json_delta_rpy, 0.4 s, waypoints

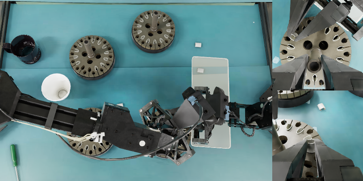R -14 -102 59, 9 94 -33, 100 -10 0, 8. L -59 -94 114, 25 -33 -91, -82 -57 -1, 15. Camera -157 6 797, 28 -1 -96, 0 -100 1

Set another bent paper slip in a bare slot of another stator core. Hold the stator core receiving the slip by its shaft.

{"right": {"position": {"x": 0.3, "y": -0.1, "z": -2.8}, "rotation": {"roll": 0.2, "pitch": 0.0, "yaw": 0.0}, "grip": 0.00}, "left": {"rotation": {"roll": 0.0, "pitch": 0.1, "yaw": 0.0}, "grip": 0.00}}
